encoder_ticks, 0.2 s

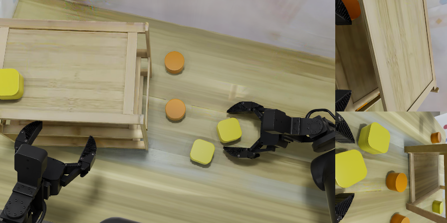R joints -24 -22 34 -34 7 -36 62, 352 -126 20, -3 79 -62, 100 4 0, 87. L joints 57 12 5 -144 7 26 -1, 274 234 211, 81 -11 -57, -15 -99 -2, 105. Camera 158 -1 1207, 18 3 -98, 15 -99 0
1780,1792,2430,1662,2129,1640,2758,87,2696,2185,2102,414,2132,2348,2034,105

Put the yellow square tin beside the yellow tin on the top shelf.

1773,1798,2428,1680,2135,1629,2762,48,2696,2185,2102,414,2132,2348,2034,105
